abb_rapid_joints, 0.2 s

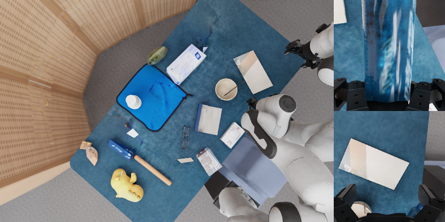R joints -12 -34 -16 -151 -10 117 23, 317 -429 287, 0 0 -100, -100 -2 0, 85. L joints -52 15 -6 -134 3 148 13, 261 -192 80, -1 2 -100, -87 49 1, 2. Camera 569 161 1167, 3 -4 -100, -76 -65 0
T_ROB_R: MoveAbsJ [-11.7,-34.2,-16.2,-150.6,-10.3,117.0,23.2], vmax, fine, tool0;
T_ROB_R: g_MoveTo 84.8;
T_ROB_L: MoveAbsJ [-52.5,14.9,-6.5,-134.0,3.1,147.9,12.7], vmax, fine, tool0;
T_ROB_L: g_MoveTo 1.7;

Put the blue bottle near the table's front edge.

T_ROB_R: g_MoveTo 85.0;
T_ROB_L: MoveAbsJ [-54.0,23.7,-5.9,-129.1,5.7,152.3,9.7], vmax, fine, tool0;
T_ROB_L: g_MoveTo 0.3;
